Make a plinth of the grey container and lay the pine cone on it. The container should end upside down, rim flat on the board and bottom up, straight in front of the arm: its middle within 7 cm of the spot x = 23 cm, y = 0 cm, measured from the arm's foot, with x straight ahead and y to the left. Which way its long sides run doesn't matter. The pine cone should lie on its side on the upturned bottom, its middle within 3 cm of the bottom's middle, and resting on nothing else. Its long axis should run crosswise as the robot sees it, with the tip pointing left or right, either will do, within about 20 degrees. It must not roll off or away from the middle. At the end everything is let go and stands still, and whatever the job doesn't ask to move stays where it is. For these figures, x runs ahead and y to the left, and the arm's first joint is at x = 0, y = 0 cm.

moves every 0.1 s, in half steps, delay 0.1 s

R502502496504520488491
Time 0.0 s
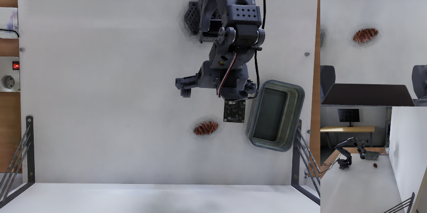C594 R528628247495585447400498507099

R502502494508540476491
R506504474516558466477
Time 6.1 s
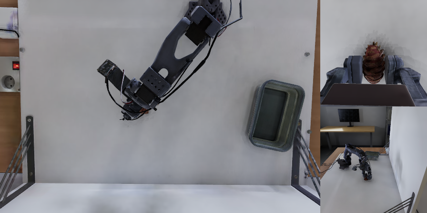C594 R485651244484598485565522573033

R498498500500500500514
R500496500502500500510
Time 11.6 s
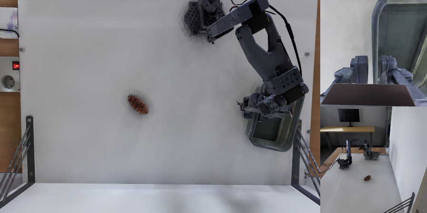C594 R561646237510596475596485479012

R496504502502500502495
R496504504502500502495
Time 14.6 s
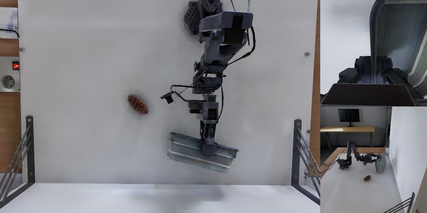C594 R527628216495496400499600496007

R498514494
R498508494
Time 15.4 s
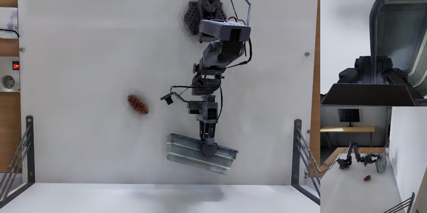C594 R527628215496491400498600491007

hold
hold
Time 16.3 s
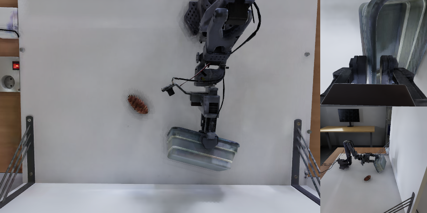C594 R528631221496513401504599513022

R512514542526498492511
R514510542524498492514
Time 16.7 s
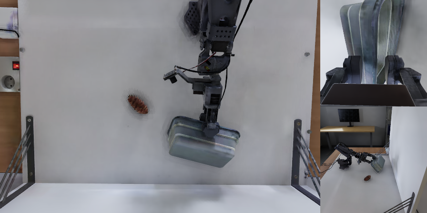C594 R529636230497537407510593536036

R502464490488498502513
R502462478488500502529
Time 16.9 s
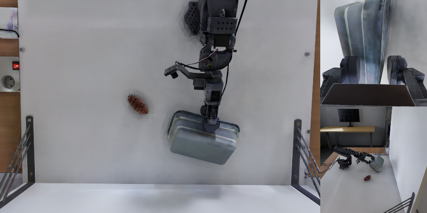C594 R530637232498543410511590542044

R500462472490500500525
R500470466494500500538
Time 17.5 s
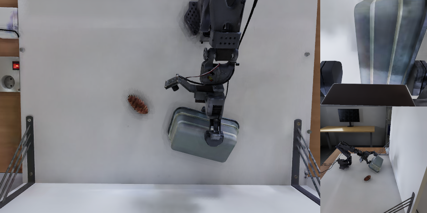C594 R530636226498548412511588547089

R504522500510502496500
R504520502510502494500
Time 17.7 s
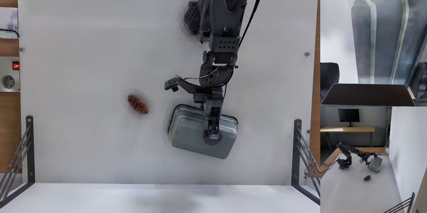C594 R530640227498553415512584553093

R504518502510502496500
R508508512510500496500
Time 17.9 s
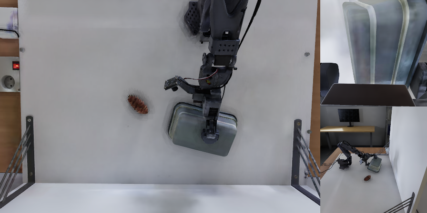C594 R530643227498558418514581557093

R510500520510500496500
R508492512
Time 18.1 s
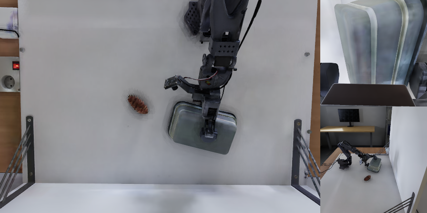C594 R530645229497563422516577562093

R508486508498498498500
R510480508498498498500
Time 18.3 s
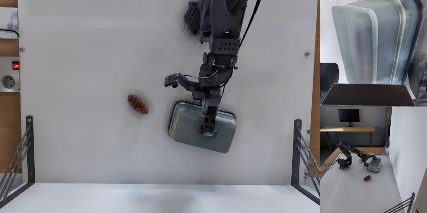C594 R530645231497565424517575564093

R510478508498498498500
R510480508
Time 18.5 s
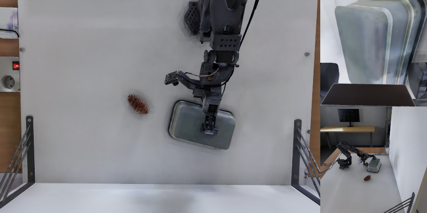C594 R530644232498567426517573566093

R510480506496498498500
R510480506498498498500
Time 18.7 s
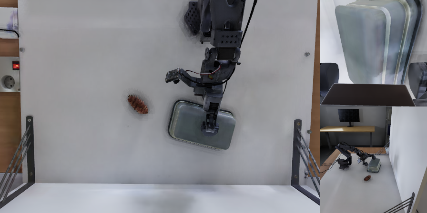C594 R530644234498568427518573567093

R508484506
R508482498492498498500
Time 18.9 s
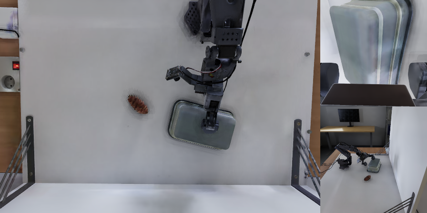C594 R531644235498570429518570569093

R506486496494498498500
R506490496
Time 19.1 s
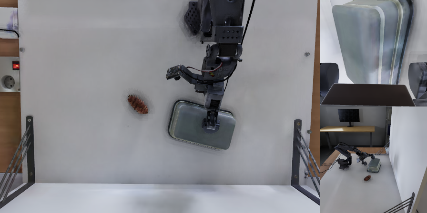C594 R531643236499570429518570569093

R506488494494498500500
R504488494492498500500
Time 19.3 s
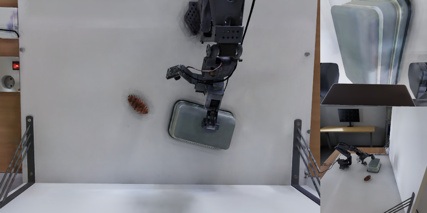C594 R531643236499570429518570569093

R504488494492498500500
R504492496
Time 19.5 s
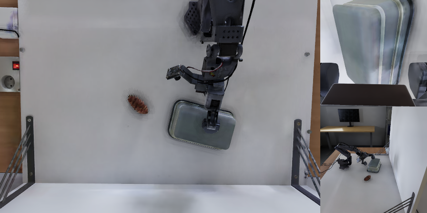C594 R531643235499569428518571568093

R504496498
hold
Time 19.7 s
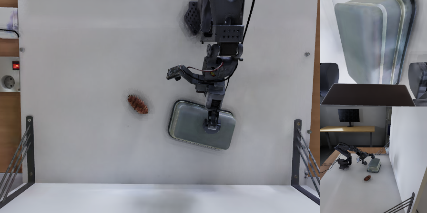C594 R531642235499569427518571568093

hold
hold
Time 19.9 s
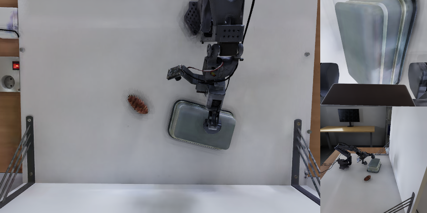C594 R532642235499569427518572567093

hold
R494476498502502502500
R490454498504504502500
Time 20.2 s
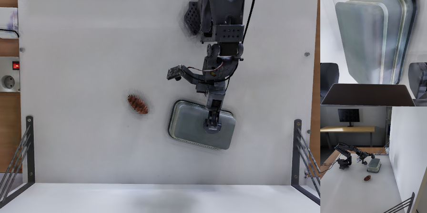C594 R532642235499569428518571568093

R468436496510514504490
R450434498518520504490
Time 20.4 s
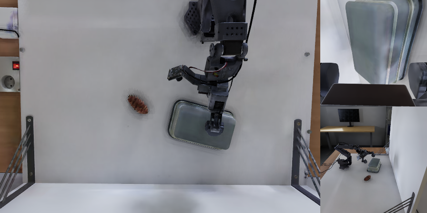C594 R531636235499570429518570569093

R426452496524530504483
R414472501530534502486
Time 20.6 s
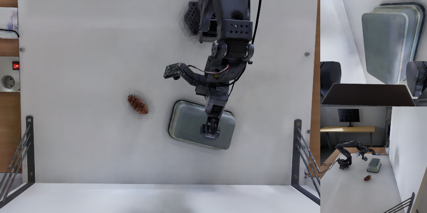C594 R526629235492575434524566571087

R400492509536540498482
R390506513538542494487
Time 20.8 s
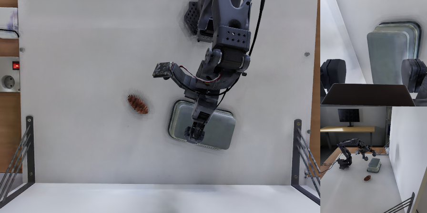C594 R517626235485581444533558575077

R390528523540542490488
R392542533538540486492
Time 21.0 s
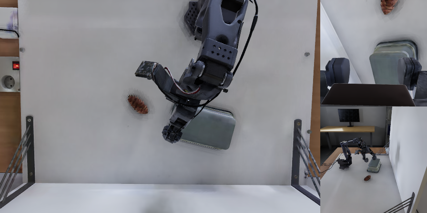C594 R506627236480588458545547576069

R408550537532534484495
R424552536526528484500
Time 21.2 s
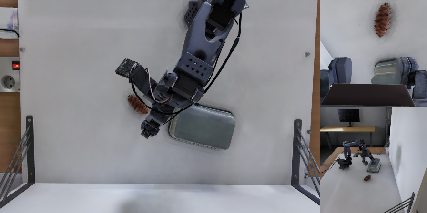C594 R496631239479594472557535575065

R450548528520518486500
R468544520514512490500
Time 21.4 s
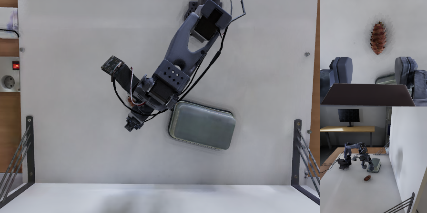C594 R490636242482597481565526572064

R484526510508504494500
R492508506
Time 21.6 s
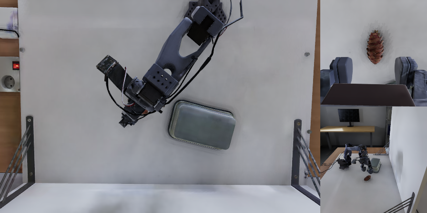C594 R488640244485598486567520571063

R494500502
R496502504
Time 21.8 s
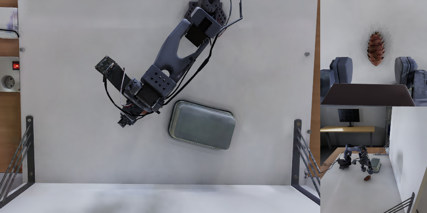C594 R487640243485598486567521571063

R496504506
R496504506
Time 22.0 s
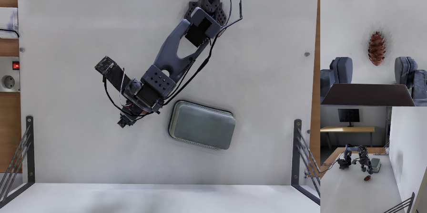C594 R487640243485598486567521571063

R498502504
hold
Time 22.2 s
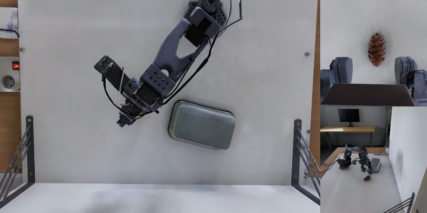C594 R487640243485598486567521571063

hold
hold
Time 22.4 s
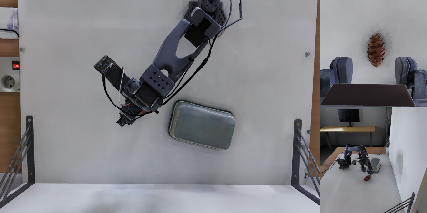C594 R487640244485598486568520571063

hold
R498520500504500496500
R498542498508500494500
R498548498508500494500
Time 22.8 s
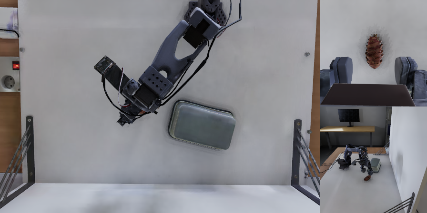C594 R487642244486598488568518571063

R496542496506500496500
R498534500506500494493
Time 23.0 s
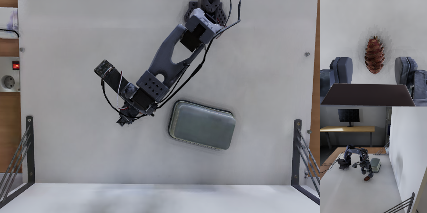C594 R486646243488599490568516571063

R498526498504500496493
R498512498500500500460
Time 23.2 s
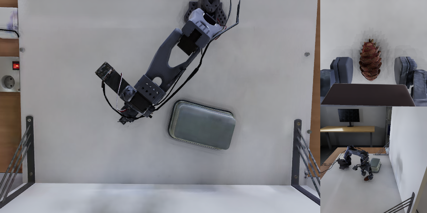C594 R487651244492600495569509572061

R496500496498500502460
R498498496498500502462
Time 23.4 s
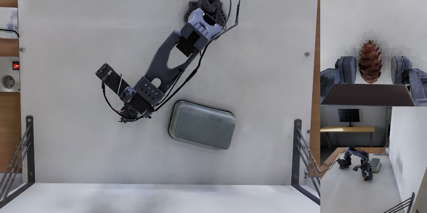C594 R486652244492600495569509572044

R498498498498502500477
R498498498498502500481
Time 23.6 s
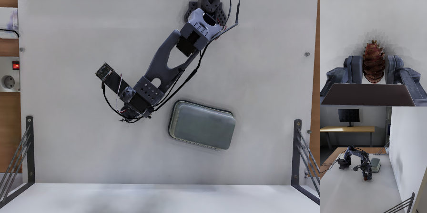C594 R486652244492600495569509572033

R498498498498500502481
R498500498498500500481
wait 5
R502470494494498506490
R506440486486494512490
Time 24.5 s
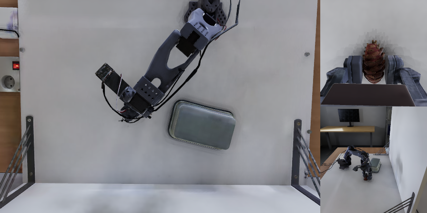C594 R486652244491599494569510572033

R530416472480482518490
R554408462476470518490
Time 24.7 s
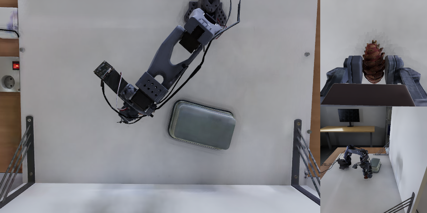C594 R486645242486598487567519572033

R582418456478458516490
R598438457484452512490
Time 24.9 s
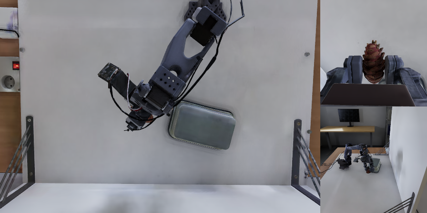C594 R491635238480595476557531576033

R612458463490448508490
R620470469492444506490
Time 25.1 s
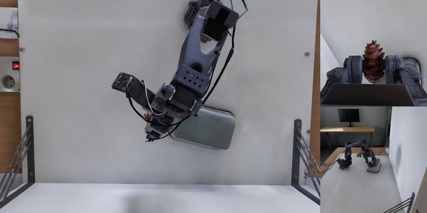C594 R498630234481593469547536581033

R614490479500446502490
R606504489506452500490
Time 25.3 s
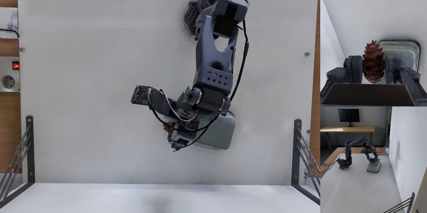C594 R513626230486591462526540588033

R580524496514464500490
R560540500522472500490
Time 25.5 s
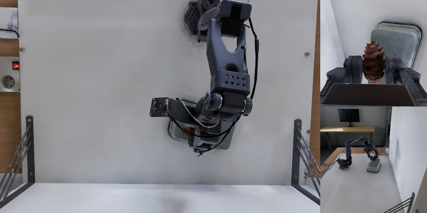C594 R522627228492592462513539591033

R532542504520484500490
R514534502510492500490
